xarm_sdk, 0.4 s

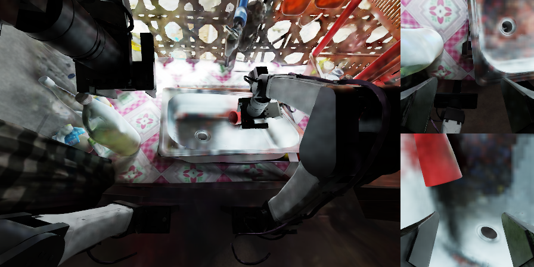R 387 -177 17, 15 -11 -98, -99 -1 -15, 86. L 278 159 310, 48 1 -88, 3 -100 0, 87. Camera 56 7 558, 43 0 -90, 1 -100 1
right.set_servo_cartesian([386.7, -177.0, 17.3, -171.5, -6.6, -90.1])
right.set_gripper_position(843)
left.set_servo_cartesian([277.9, 159.1, 310.2, 179.8, -28.9, 1.9])
left.set_gripper_position(850)

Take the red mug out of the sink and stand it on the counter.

right.set_servo_cartesian([404.2, -192.3, -8.5, -176.0, 9.8, -86.4])
right.set_gripper_position(850)
left.set_servo_cartesian([277.8, 159.2, 310.2, 179.8, -28.9, 1.9])
